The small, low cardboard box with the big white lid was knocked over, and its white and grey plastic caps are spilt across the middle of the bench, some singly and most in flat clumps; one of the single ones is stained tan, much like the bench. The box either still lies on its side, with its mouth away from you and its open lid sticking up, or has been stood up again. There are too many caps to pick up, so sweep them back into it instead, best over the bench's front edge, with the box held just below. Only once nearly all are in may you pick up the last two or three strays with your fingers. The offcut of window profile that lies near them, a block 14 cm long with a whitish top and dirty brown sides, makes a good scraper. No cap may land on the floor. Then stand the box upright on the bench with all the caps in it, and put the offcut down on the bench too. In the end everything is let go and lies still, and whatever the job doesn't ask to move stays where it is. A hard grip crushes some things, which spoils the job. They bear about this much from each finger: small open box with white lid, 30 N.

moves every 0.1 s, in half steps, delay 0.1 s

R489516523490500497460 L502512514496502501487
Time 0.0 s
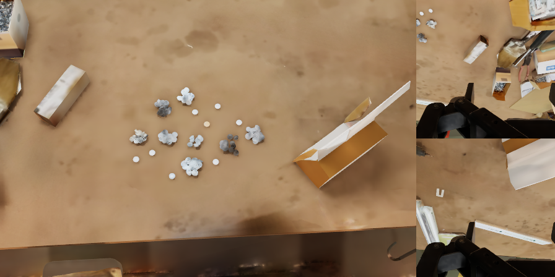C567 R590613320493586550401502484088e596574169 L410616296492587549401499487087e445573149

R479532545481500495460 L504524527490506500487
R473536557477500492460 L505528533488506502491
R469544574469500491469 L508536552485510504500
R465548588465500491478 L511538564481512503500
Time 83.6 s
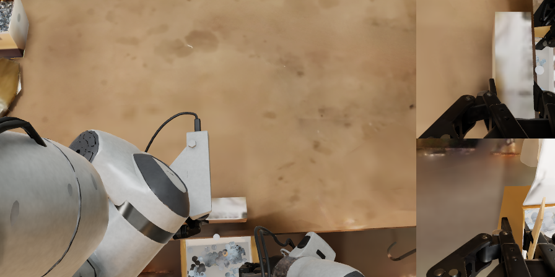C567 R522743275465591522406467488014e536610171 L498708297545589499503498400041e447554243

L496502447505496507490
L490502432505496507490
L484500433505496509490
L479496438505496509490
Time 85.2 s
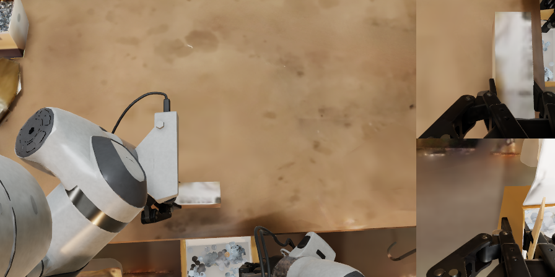C567 R522743275465591522406467488014e536610171 L484698303543590501503500400041e443550233

L432490522
L432492524
L429492526
L419494530
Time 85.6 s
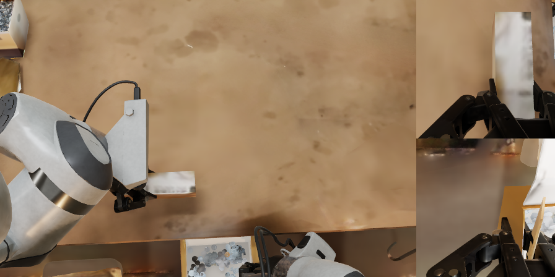C567 R522743275465591522406467488014e536610171 L472698307543590501504499400041e440550233

L436496525
L431500526
L429502530
L418502534
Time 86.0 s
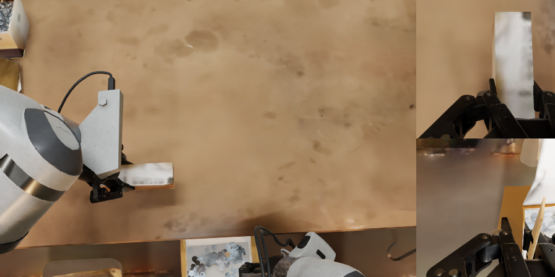C567 R522743275465591522406467488014e536610171 L462697312543590502505500400041e437550234

L435502529
L433502530
L431504530
L426502533
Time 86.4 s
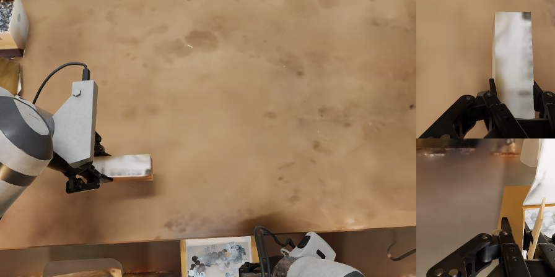C567 R522743275465591522406467488014e536610171 L451697316543590502505500400041e434551237

L439502527
L445504526
L454504521
L459502520
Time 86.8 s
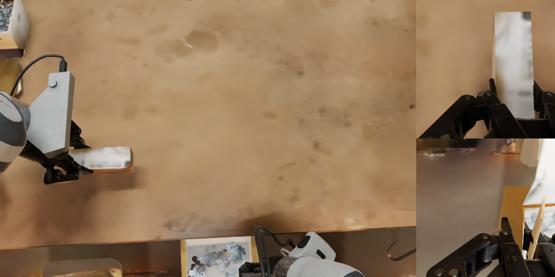C567 R522743275465591522406467488014e536610171 L441697320543590502505500400041e431552240

L463502519
L469502516
L474502512
L478502511
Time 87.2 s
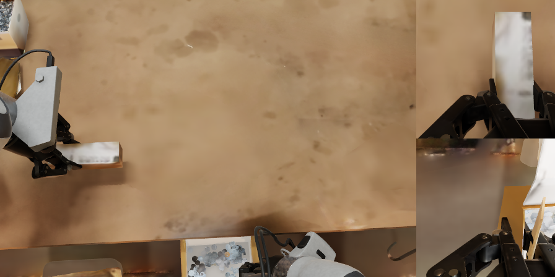C567 R522743275465591522406467488014e536610171 L435697323543590502505500400041e428554242

L480500509
L480500509
L481500507
L485500506
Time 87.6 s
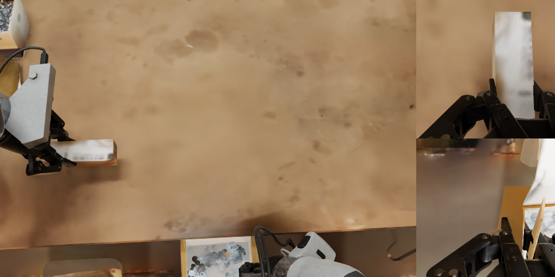C567 R522743275465591522406467488014e536610171 L433697324543590502505499400041e427554243

L491500503
L496500501
hold
hold
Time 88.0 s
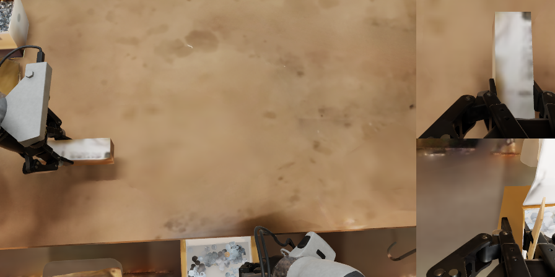C567 R522743275465591522406467488014e537610170 L432697324543590502505499400041e427554244

hold
R490506486
R482510473
R474508445
R471504423
R480472428
R489440440e567412484
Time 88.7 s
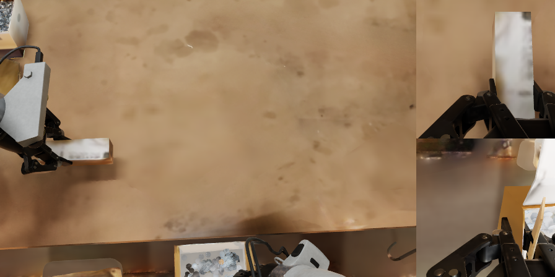C567 R518744270464591521407467487014e540609168 L431697324543590502505499400041e427554244

R498426459e559404495
R506408475
R515400484
R516402486496504497500
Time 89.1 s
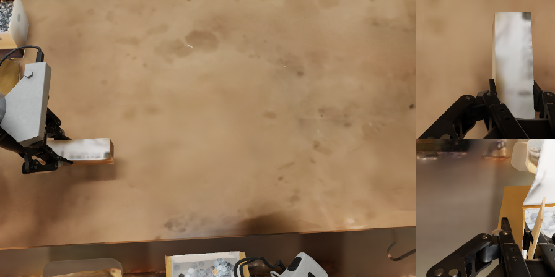C567 R515735265464590523407466486014e549601165 L432697324543590502505499400041e427554244

R519400483494504497500
R519400479492502497500
R522408477492502497500
R522410475492502497500
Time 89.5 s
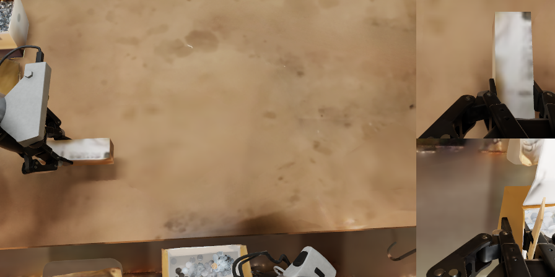C567 R515720266463590525407466486014e557587168 L432697324543590502505499400041e427554244

R524410473493502495500
R524418475493502495500
R524424489491500495500
R523430506491500495500e571370658
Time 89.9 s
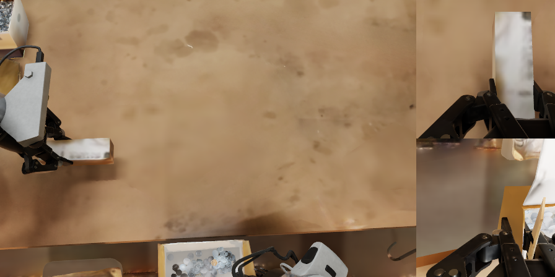C567 R514705266462589525407465486014e569570177 L432697324543590502505499400041e427554244

R524444516491502493500e556392652
R520472539491502493500
R517498559493500491500
R511508572497500491500
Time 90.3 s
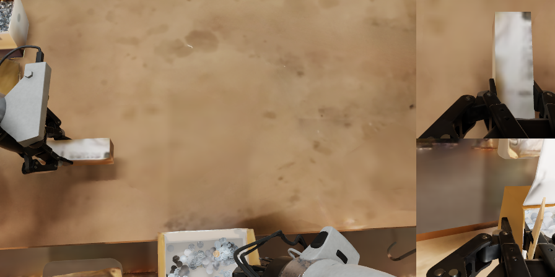C567 R516695269462590523407464488014e577557191 L432697324543590502505499400041e427554244

R500506591499498494500e426474600 L500506500
R489506599e422476614 L500512500
R482508594 L500516500
R479510598 L500524502
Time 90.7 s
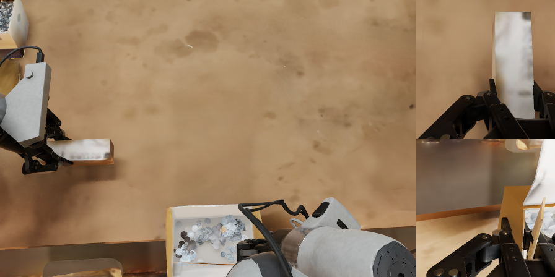C567 R518696281466591523406467490014e570555200 L432698324543590501505499400041e427555244

R477508600 L497530504
R476506595498494502500 L497532506
R475504597500494502500 L497534508
R475504601500494502500 L499536508
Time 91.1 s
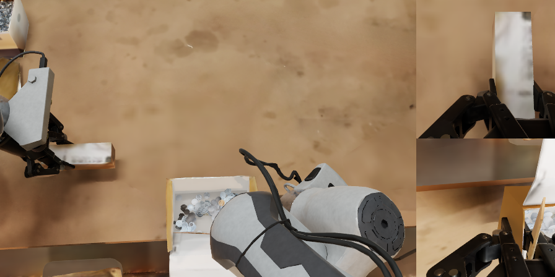C567 R518697294467592522406468491014e560554212 L432701323543590500504498400041e426556246

R477504596502494502500 L499532510
R481514586502494502500 L499534510
R485522573504494503500 L499534510506498499490
R491528561504492499500 L499532510506498499490
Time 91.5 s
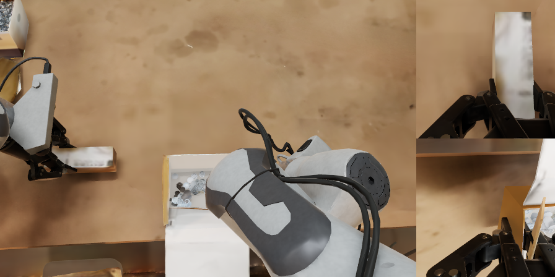C567 R515699305465591521406466492014e552556219 L432705323543590499504498400041e425558249

R495532548507494497500 L499524510
R494530538507494497500 L499516510
R493528531506494499500 L499508510
R494520527506494499500 L499504510
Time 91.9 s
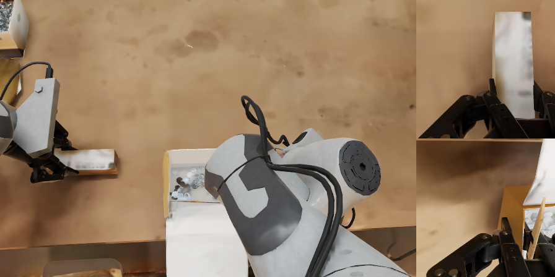C567 R515704308465592520406466491014e544561220 L432708324543590500504499400041e424559252

R494518527506496499500 L499502506
R494516527506496501500
R494518525506496501500
R494518525506496501500
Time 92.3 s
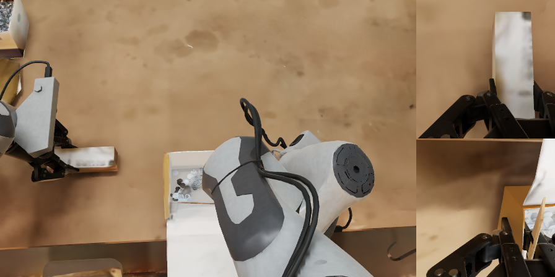C567 R515707309466592520406467491014e539564218 L431709325543590502505500400041e424559252

R494514523506496501500
R494508523506496501500
R495504521504496501500
R495502519504494501500
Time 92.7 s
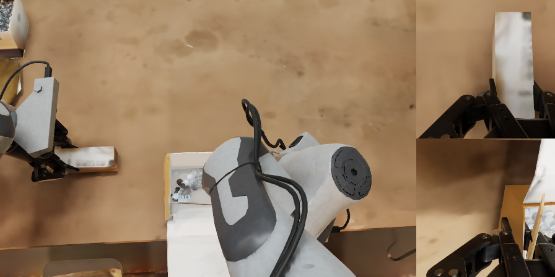C567 R515708309466592521406467491014e537567218 L431709325543590502505500400041e424559252

R495502519504494501500
R495502519504494501500
R495502518
R496502512
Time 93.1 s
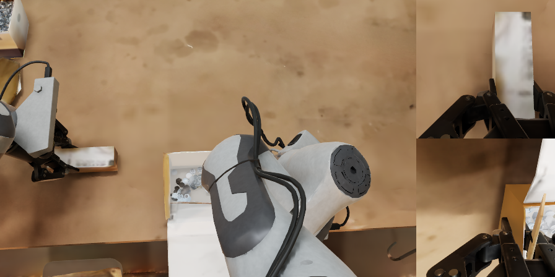C567 R515708311466591521406467488014e536567219 L431709325543590502505500400041e424559252

R497502506
hold
hold
hold
